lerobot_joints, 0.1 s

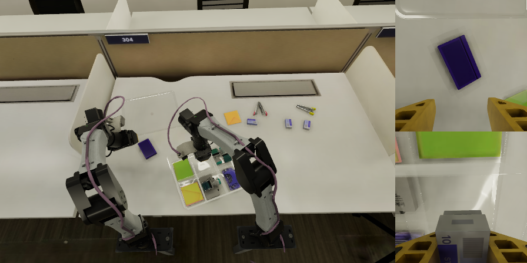R joints 37 119 99 -71 0 -72, 316 7 91, -1 -2 -100, 94 33 -2, 28. L joints 22 95 74 -52 23 7, 356 305 142, 40 -26 -88, 14 -93 34, 44. Camera -91 14 915, 54 1 -84, -2 -100 -2
{"right_j1.pos": 36.9, "right_j2.pos": 119.4, "right_j3.pos": 99.3, "right_j4.pos": -71.3, "right_j5.pos": 0.2, "right_j6.pos": -72.3, "right_grip.pos": 30, "left_j1.pos": 22.3, "left_j2.pos": 95.1, "left_j3.pos": 73.6, "left_j4.pos": -51.6, "left_j5.pos": 23.2, "left_j6.pos": 6.8, "left_grip.pos": 47}

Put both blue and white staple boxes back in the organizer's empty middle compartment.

{"right_j1.pos": 37.1, "right_j2.pos": 119.5, "right_j3.pos": 93.9, "right_j4.pos": -65.3, "right_j5.pos": 0.2, "right_j6.pos": -72.4, "right_grip.pos": 24, "left_j1.pos": 22.3, "left_j2.pos": 95.1, "left_j3.pos": 73.6, "left_j4.pos": -51.6, "left_j5.pos": 23.2, "left_j6.pos": 6.8, "left_grip.pos": 47}
